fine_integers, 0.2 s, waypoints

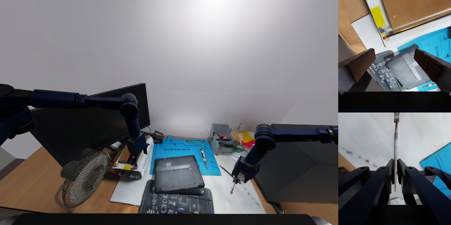R 310 -390 55, 0 0 -100, 63 78 0, 5. L 364 149 171, 0 0 -100, 88 -47 0, 74. Base. Camera 17 -2 730, 82 0 -57, 0 -100 1
30957,-38984,5485,10417,29582,-14,528,36398,14892,17091,-26879,-16198,-37,7446,0,0,0

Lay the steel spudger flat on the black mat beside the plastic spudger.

30700,-38578,6523,10612,29543,-38,0,36396,14896,17090,-26882,-16197,-38,7538,0,0,3
